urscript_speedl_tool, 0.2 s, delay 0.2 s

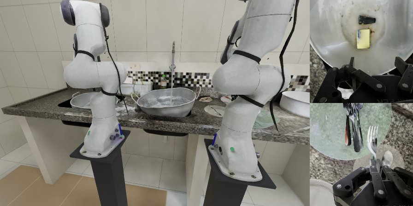R 544 313 848, -6 99 -14, -97 -9 -21, 9. L -510 324 1146, 2 100 4, 37 -5 93, 88. Camera 628, 0 37 93, 100 0 0

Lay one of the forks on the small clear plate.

speedl(in_tool([-0.076, 0.063, 0.036, 0.08, 0.09, 0.31]), a=5) # right
rq_move(255) # right
speedl(in_tool([0.000, 0.000, 0.000, 0.00, 0.00, 0.00]), a=5) # left
rq_move(0) # left
